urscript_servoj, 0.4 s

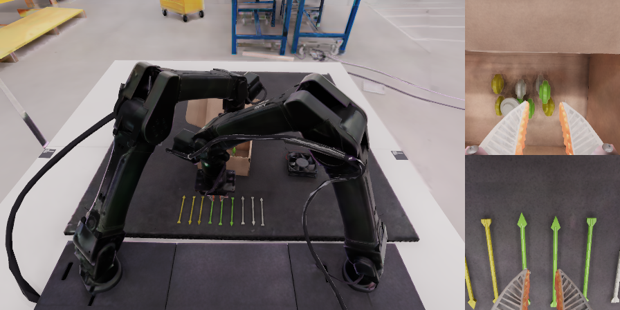R joints 65 118 79 -49 6 62, 210 42 51, 12 -2 -99, -5 -100 1, 19. L joints -37 131 109 -53 -11 -31, 417 -6 93, 30 -2 -95, -10 -99 -1, 21. Camera -220 2 629, 72 0 -69, 0 -100 0
servoj([1.1264, 2.0554, 1.3860, -0.8618, 0.1080, 1.0813]) # right
rq_move(200) # right
servoj([-0.6524, 2.2799, 1.9042, -0.9292, -0.1855, -0.5472]) # left
rq_move(195) # left

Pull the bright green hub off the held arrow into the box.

servoj([1.0265, 1.8609, 1.1976, -0.7917, 0.0671, 0.9742]) # right
rq_move(199) # right
servoj([-0.5952, 2.0223, 1.6621, -0.9213, -0.1105, -0.5211]) # left
rq_move(193) # left
